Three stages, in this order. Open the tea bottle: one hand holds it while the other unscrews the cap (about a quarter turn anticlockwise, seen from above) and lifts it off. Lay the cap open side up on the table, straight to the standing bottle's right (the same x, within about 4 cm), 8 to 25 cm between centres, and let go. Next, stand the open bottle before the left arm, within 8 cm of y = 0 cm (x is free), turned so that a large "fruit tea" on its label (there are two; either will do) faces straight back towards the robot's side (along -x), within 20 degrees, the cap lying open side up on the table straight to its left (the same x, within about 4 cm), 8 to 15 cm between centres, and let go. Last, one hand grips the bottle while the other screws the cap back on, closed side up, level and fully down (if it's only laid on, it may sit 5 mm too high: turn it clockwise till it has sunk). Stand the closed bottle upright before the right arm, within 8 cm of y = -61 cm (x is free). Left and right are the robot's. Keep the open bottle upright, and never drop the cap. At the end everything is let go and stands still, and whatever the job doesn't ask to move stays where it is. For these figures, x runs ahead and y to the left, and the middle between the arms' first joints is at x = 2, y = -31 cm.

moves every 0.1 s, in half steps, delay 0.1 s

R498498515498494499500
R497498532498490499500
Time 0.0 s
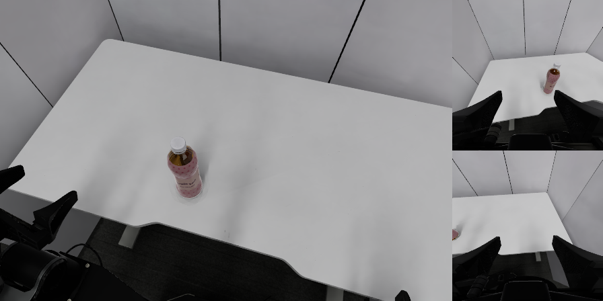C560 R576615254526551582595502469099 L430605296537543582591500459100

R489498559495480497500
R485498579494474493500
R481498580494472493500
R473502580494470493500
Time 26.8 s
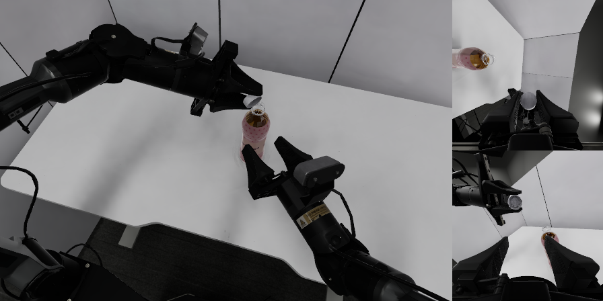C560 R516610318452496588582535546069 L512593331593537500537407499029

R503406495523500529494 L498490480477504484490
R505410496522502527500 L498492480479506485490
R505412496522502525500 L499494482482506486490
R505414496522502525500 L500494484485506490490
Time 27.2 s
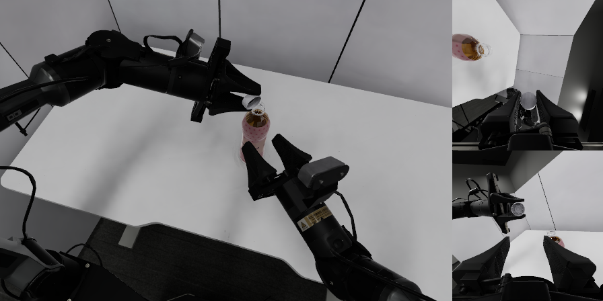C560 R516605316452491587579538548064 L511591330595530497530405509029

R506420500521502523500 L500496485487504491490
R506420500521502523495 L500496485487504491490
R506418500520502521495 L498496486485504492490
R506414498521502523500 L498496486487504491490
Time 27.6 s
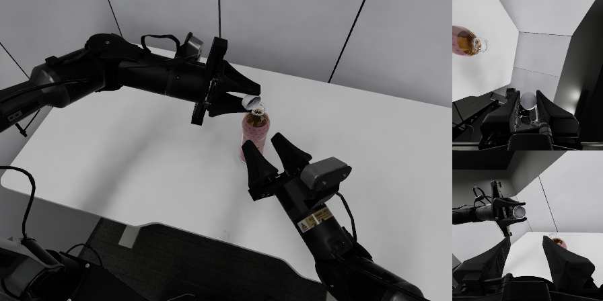C560 R515603316452488587578540548061 L511591329596526495527405513029

R506418500520502521500 L498496486490504493490
R509426502518502520500 L501498487492504494490
R509432502517502518500 L501498489493504496490
R509434504517502518500 L501498489495504495490
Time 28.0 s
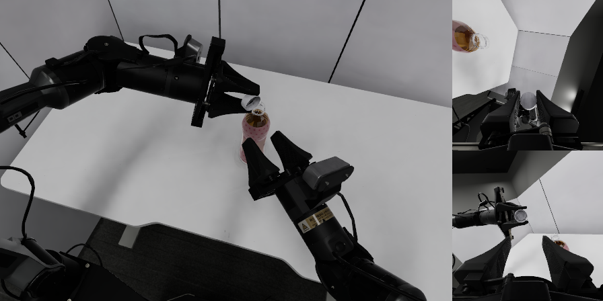C560 R515601315452486587577541549059 L511590328597524494525404516029

R507434504517502518500 L501500489495504495490
R509434504517502518500 L499500490495504495490
R509434504517502516500 L499500490495504495490
R509434504517502516500 L501498489495504497490
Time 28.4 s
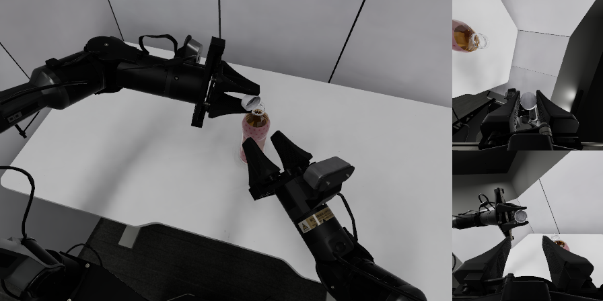C560 R515601315452486587576542549059 L511590328597524494524404517029

R507436504519502515500 L501498489495504497490
R507436504517502516500 L501498489495504497490
R507436504517502516500 L500498492495504497490
R507438504517502516500 L500498492495504497490
R507438504517502516500 L500498492495504497490
R507436504517504516500 L501498489495504497490
R507436504519504515500 L501498489495504497490
R507438504518502514500 L500500492495504497490
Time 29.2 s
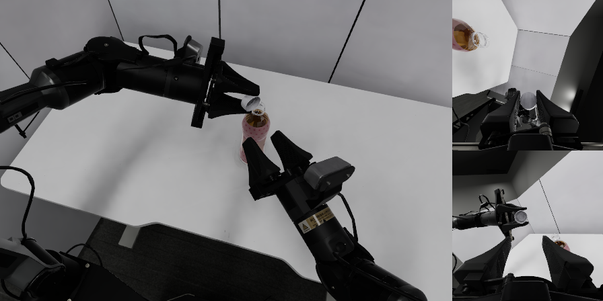C560 R515600315452486587576542549059 L511590328597524494524404517029

R510436506518502514500 L500500494
R510438506517502516500 L500498494
R507438504517502516500 L501500496
R507438504519502515500 L501500496
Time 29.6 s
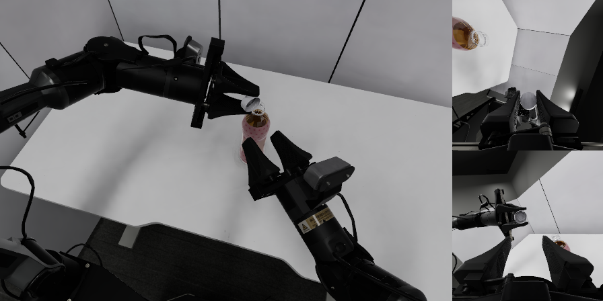C560 R515600315452486587576543549059 L511590328597523493524404517029

R507438504518502514500 L501500496
R507438504518502514500 L501500496
R507438504516502514500 L501500496
R507438504516502514500
R507438504516502514500
